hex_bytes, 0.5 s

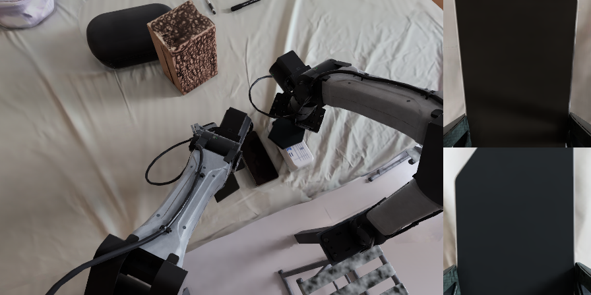R 201 642 329, 11 97 20, 92 -2 -39, 85. L -14 650 194, -7 98 21, 92 -2 38, 72. Camera 708, 0 94 35, 100 0 0

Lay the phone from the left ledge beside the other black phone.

7947A47D880B7F57C48B37D68018D57FB8067F7AEF
